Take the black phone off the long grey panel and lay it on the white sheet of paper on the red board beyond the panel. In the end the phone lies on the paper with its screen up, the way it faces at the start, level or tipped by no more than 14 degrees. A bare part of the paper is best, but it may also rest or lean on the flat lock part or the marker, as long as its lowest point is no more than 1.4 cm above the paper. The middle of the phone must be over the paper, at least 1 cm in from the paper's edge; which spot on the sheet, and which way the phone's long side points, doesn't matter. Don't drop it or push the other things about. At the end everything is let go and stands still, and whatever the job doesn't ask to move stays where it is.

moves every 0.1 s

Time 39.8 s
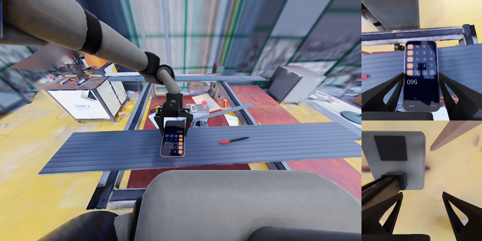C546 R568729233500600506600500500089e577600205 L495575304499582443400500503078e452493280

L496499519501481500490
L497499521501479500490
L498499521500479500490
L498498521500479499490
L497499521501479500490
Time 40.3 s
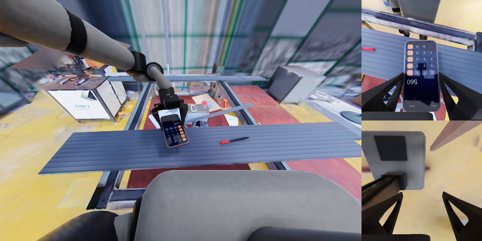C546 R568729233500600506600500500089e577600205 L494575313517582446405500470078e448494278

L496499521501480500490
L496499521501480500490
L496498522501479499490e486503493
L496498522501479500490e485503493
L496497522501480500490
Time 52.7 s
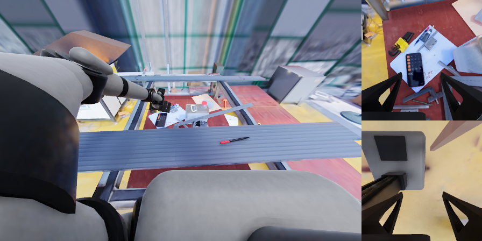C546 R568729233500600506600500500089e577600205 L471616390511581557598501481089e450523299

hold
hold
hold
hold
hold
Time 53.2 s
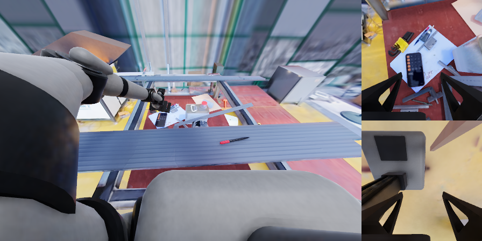C546 R568729233500600506600500500089e577600205 L471616390511582557598501481089e450523299

hold
hold
hold
hold
hold
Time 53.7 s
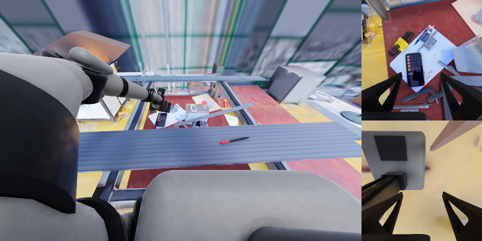C546 R568729233500600506600500500089e577600205 L471616390511582557598501481089e450523299

done
